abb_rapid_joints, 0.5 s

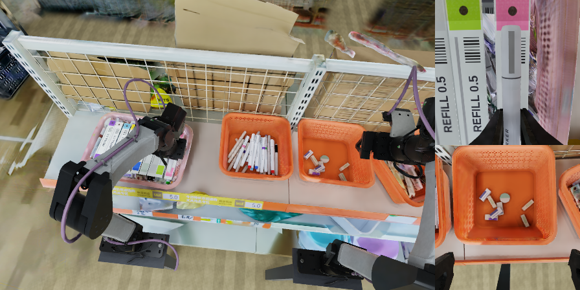R joints -14 74 90 -79 -7 -11, 271 -354 303, 46 1 -89, -1 -100 -2, 90. L joints -19 87 59 -49 -4 -14, 293 222 106, 24 -1 -97, -8 -100 0, 13. Camera -85 47 909, 47 3 -88, 10 -99 2
T_ROB_R: MoveAbsJ [-13.6,73.9,90.0,-79.3,-7.1,-10.9], vmax, fine, tool0;
T_ROB_R: g_MoveTo 89.6;
T_ROB_L: MoveAbsJ [-18.7,87.0,59.2,-48.9,-3.7,-13.9], vmax, fine, tool0;
T_ROB_L: g_MoveTo 12.6;

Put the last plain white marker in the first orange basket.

T_ROB_L: MoveAbsJ [-18.7,85.0,67.2,-58.6,-3.6,-14.0], vmax, fine, tool0;
T_ROB_L: g_MoveTo 6.5;
